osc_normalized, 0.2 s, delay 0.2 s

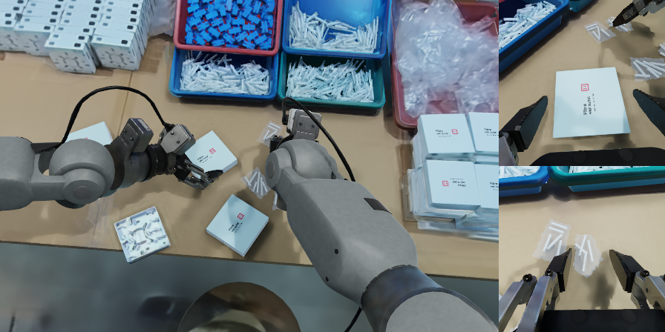R 699 -201 20, 57 8 -82, 14 -99 0, 51. L 617 -38 29, 57 -41 -71, -58 -81 0, 100. Camera 240 -239 852, 41 12 -90, 28 -96 0

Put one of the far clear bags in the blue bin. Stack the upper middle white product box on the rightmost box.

[0.010, 0.000, -0.019, 0.000, 0.000, 0.000, 0.03, 0.003, -0.003, -0.025, 0.000, 0.000, 0.000, -1.00]
